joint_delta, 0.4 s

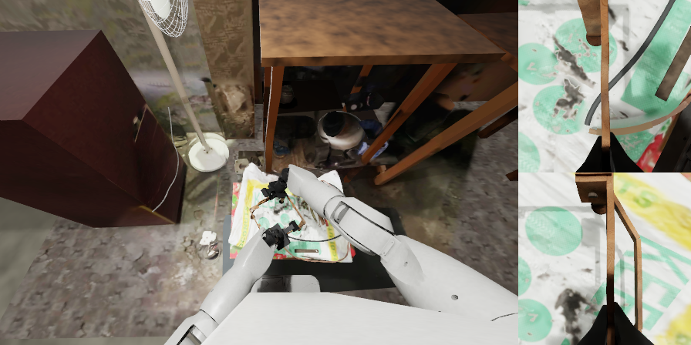R joints -38 -5 61 27 25 20 58, 550 5 131, -22 41 -88, 88 48 0, 4. L joints -8 10 -35 -80 -26 34 31, 351 -53 127, 21 -42 -88, -88 -47 1, 4. Torso joints -371. Base. Camera 161 62 1072, 51 1 -86, 0 -100 -1

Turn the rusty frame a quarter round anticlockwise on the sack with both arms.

R502493500515503486506530 L500500501502500514501530
